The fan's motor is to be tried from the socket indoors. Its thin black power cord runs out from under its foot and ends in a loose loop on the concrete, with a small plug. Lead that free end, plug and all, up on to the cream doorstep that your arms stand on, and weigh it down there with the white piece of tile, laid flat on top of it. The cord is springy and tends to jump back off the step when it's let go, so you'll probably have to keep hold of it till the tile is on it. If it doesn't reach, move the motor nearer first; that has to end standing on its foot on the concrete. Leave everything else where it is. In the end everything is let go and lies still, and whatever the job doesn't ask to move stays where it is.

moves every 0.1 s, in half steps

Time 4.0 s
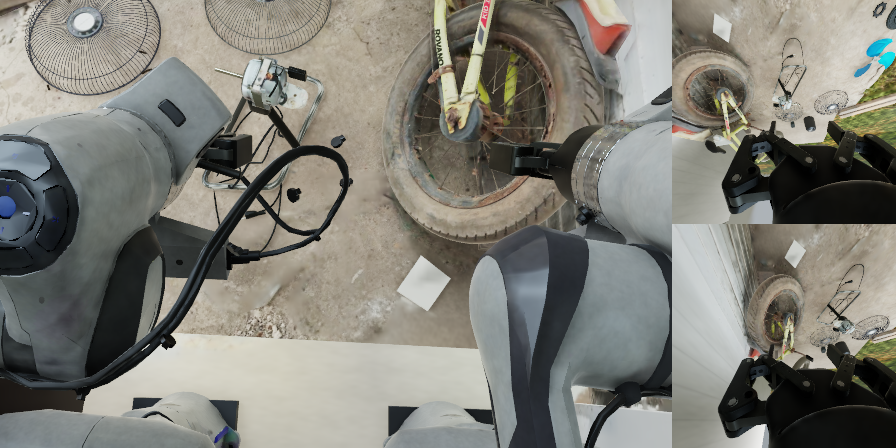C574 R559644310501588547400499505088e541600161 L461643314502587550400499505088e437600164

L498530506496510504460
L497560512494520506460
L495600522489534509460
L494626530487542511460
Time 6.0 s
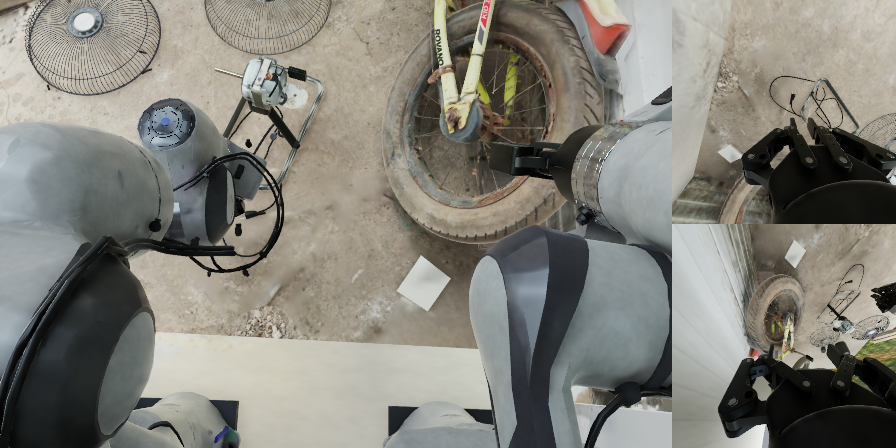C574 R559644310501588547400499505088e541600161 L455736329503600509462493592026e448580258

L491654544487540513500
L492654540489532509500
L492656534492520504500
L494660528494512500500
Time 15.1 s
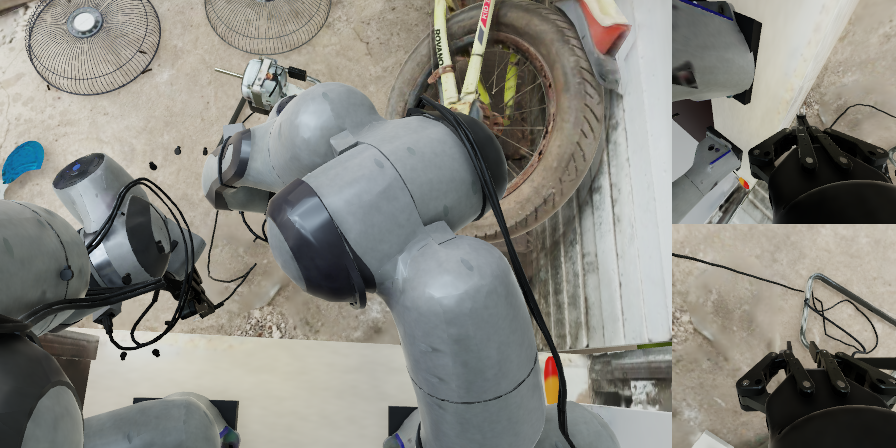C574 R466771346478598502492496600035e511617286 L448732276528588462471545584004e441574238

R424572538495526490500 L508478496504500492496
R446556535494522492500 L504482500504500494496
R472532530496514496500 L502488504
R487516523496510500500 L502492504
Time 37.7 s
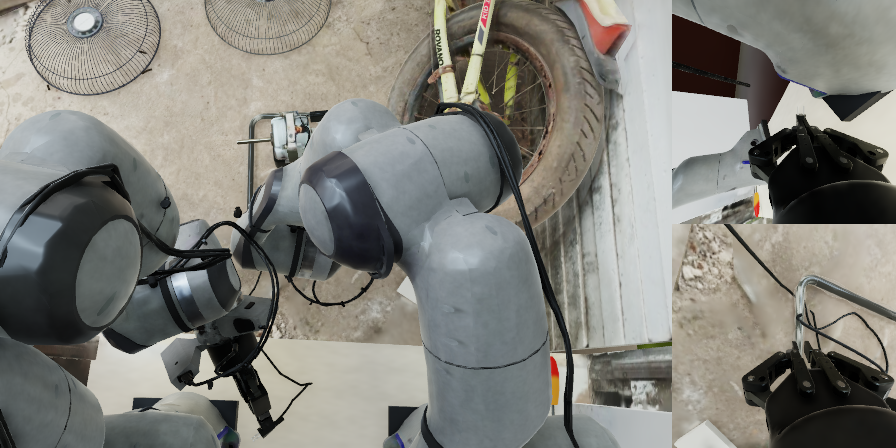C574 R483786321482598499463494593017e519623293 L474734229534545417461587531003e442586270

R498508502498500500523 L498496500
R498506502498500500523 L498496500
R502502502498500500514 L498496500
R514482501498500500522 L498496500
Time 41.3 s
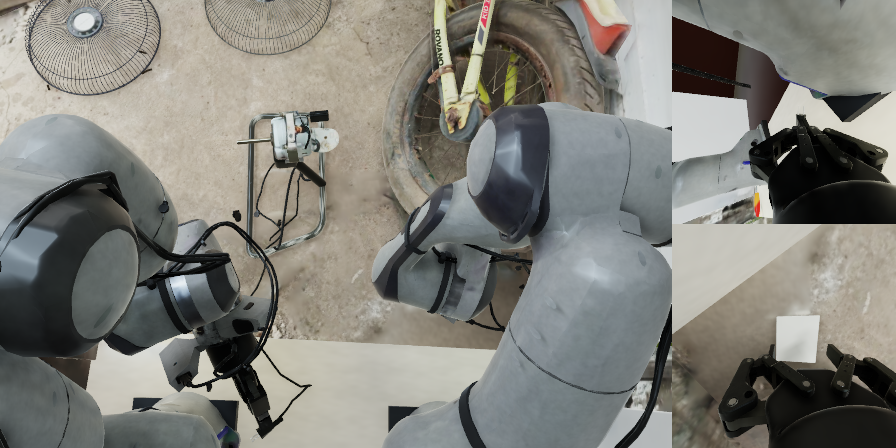C574 R548783299493599491418499558088e558614292 L474734229534546418461586532003e442585268

hold
hold
hold
hold
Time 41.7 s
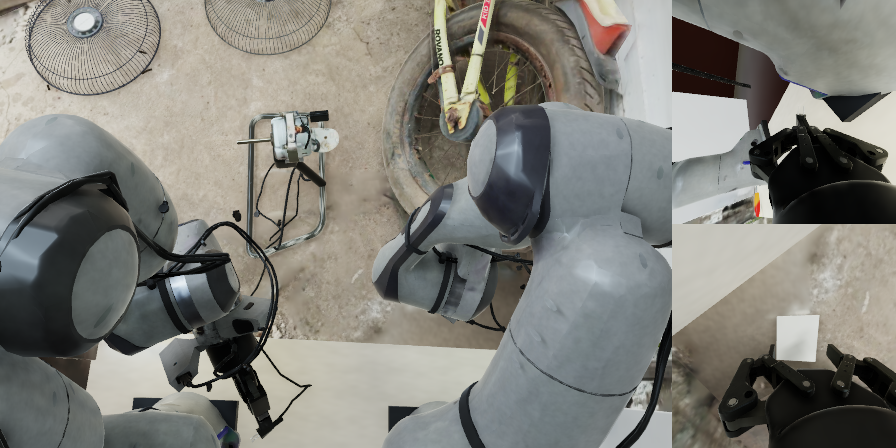C574 R548782299493599492419500559088e558613291 L474734229534546418461586532003e442585268

hold
R495506488498502502500
R491510475496502504500
R491510475
R493510484
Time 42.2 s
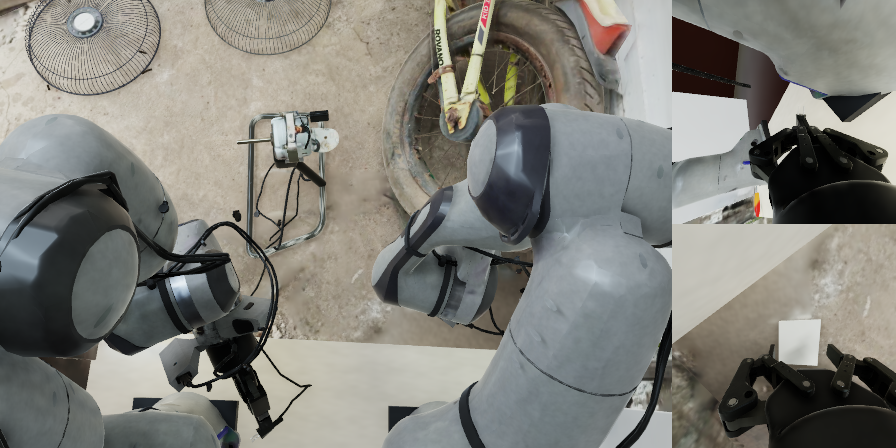C574 R548782296493599490419500559088e558613291 L474734229534546418461586532003e442585268

R494514492
R494520498
R496526500
R496530500
R496534500
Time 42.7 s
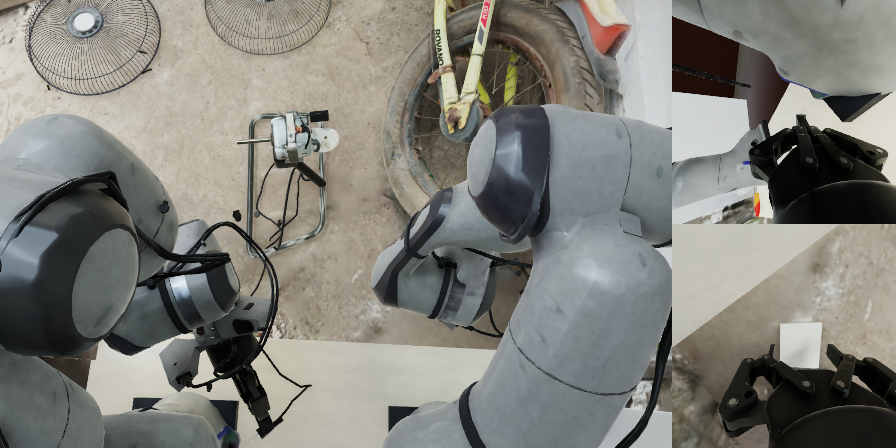C574 R548783295493599489419501559088e558614292 L474734229534546418461586532003e442585269

R496538504
R498538508
R499536512
R499534512
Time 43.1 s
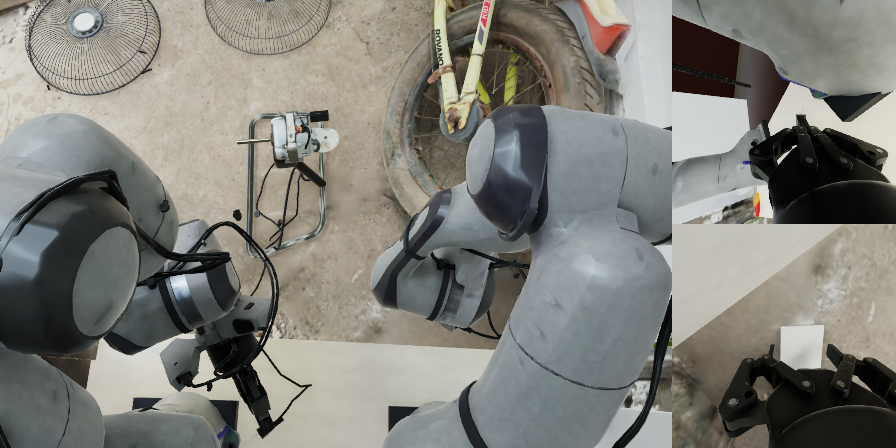C574 R547784294493599489419501559088e558615293 L474734229534545418461586531003e442585269

R499530512
R499526512
R499526512
R499524512
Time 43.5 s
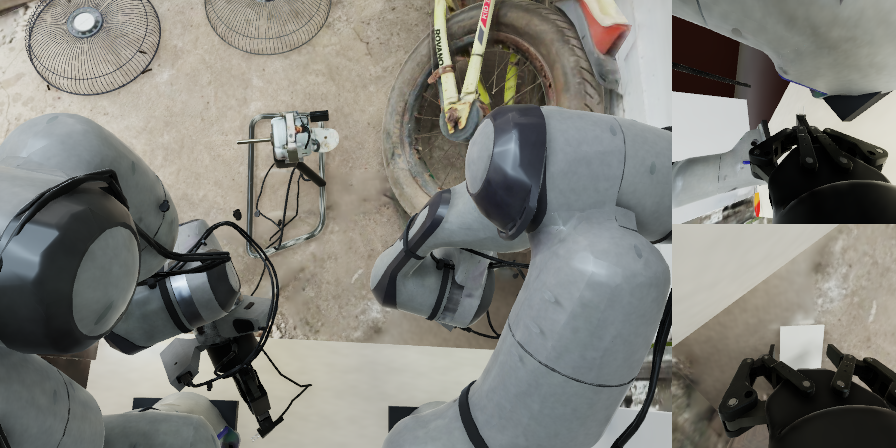C574 R547785294493599489419501559088e558616293 L474734229534545418461586532003e442585269

R499522510
R500518506
R500510504
R498502502
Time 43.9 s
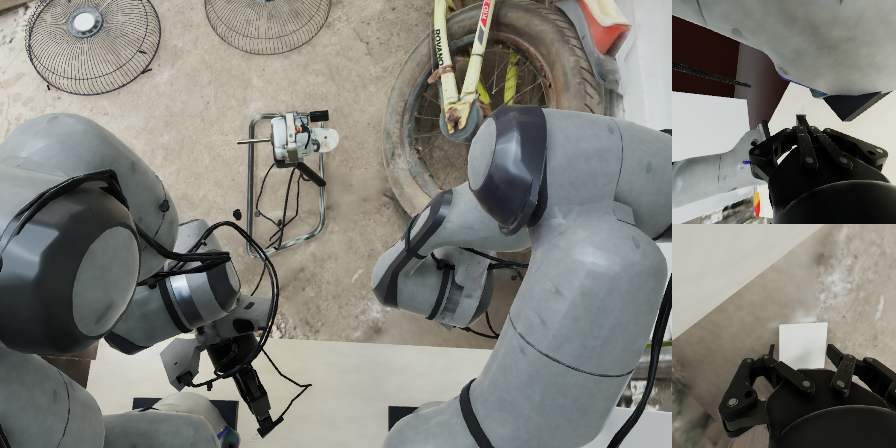C574 R548789295492599490420500560088e560620295 L474734229534545418461586532003e442585269

R496496502
R496492500
R496492500
R498492500
R498492500
R498492500
R498492500500498500494
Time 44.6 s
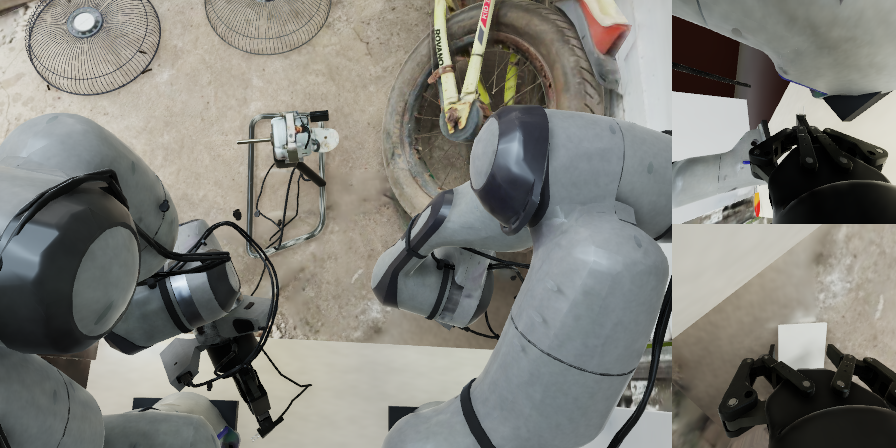C574 R547789296492599490420499560088e560621295 L474734229534545418461586532003e442585269

R498492500500498500494
R500492500500500498492
R502492500
R502494500500500498495
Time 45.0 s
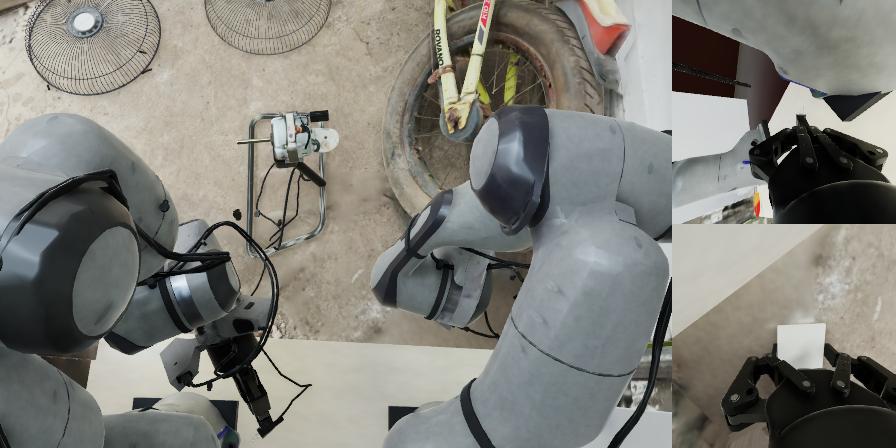C574 R547788296491599490419499559079e560620295 L474734229534545418461586532003e442585269

R502494500
R504496498498502498460
R504496498498502498460
R504496498498502498460
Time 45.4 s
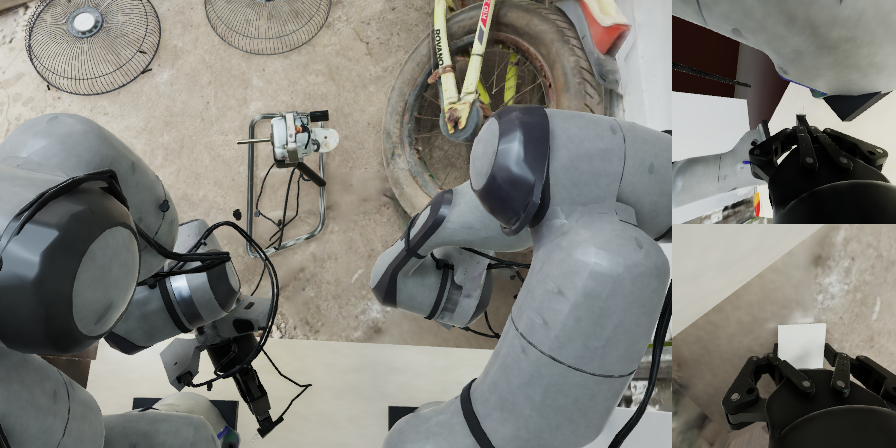C574 R547788296491599490419499559077e560620294 L474734229534545418461586532003e442585269

R504498498498502498460
R504498498
R504500496
R504502494
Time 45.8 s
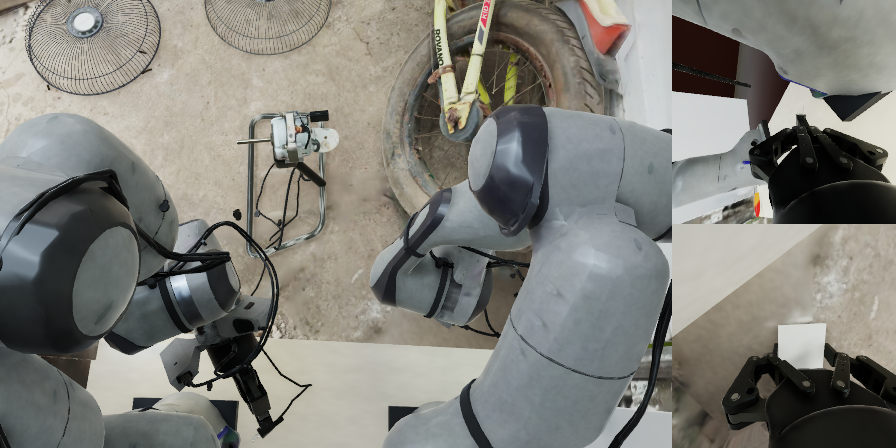C574 R547787296492599490419499559077e560619294 L474734229534545418461586532003e442585269

R504502494
R504504494
R502502494
R500502496
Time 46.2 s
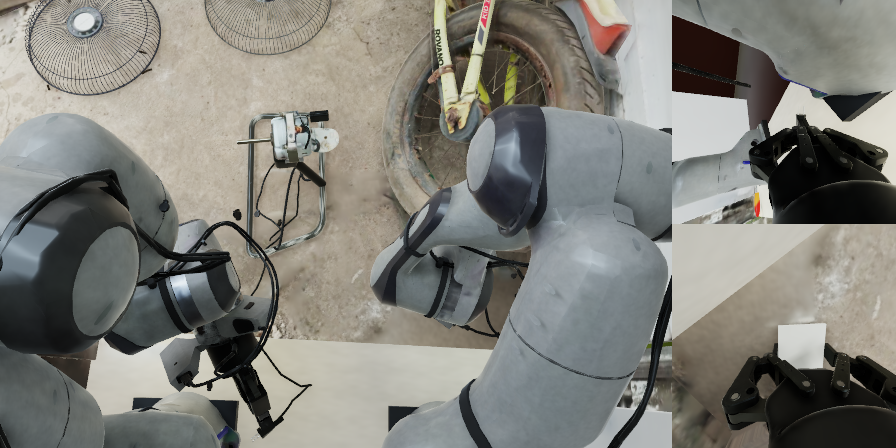C574 R547788296492599489420500559077e559619294 L474734229534545418461586532003e442585269

hold
hold
hold
hold
R500472500
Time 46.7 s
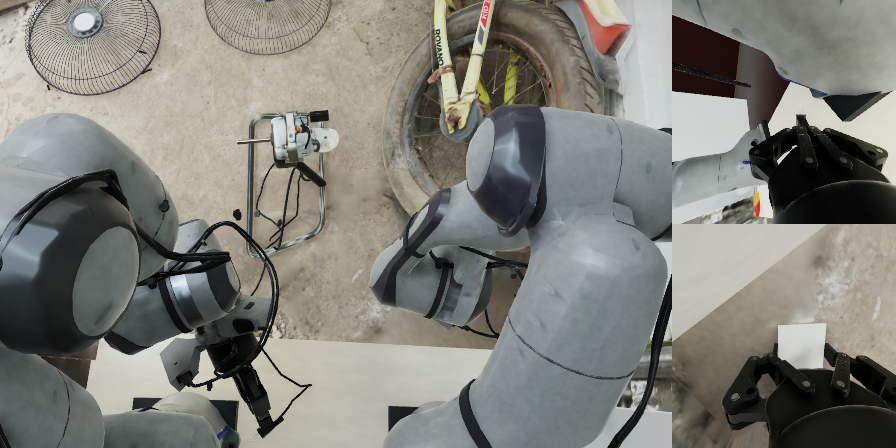C574 R547788295492599489420500560077e559619294 L474734229534545418461586532003e442585269

R500444500
R496412502
R492388502498498500490
R470362502488492499490
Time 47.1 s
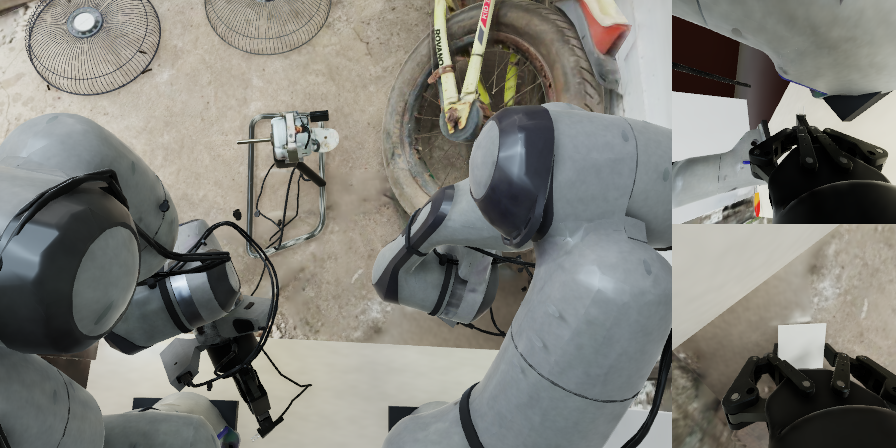C574 R547779295492599488420501559077e556609288 L474734229534545418461586532003e442585269

R450346501480486499490
R432336500474482496490
R424334500472478494490
R414344489478488499490
